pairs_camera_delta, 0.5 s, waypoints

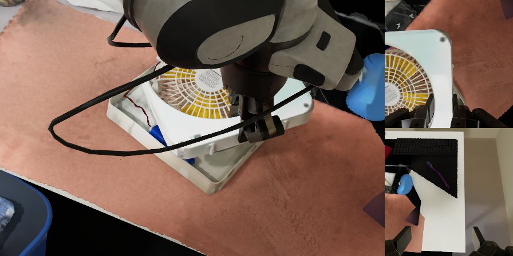R 444 9 417, 12 9 99, 93 33 -15, 88. L 63 -5 763, -4 50 86, 33 82 -46, 28. Camera 737, 5 -52 -85

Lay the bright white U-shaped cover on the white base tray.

R: position x=+0 y=+0 z=+0 | L: position x=-84 y=-12 z=-7 rotation rx=+1.3 ry=+23.9 rz=+39.9 grip=-28
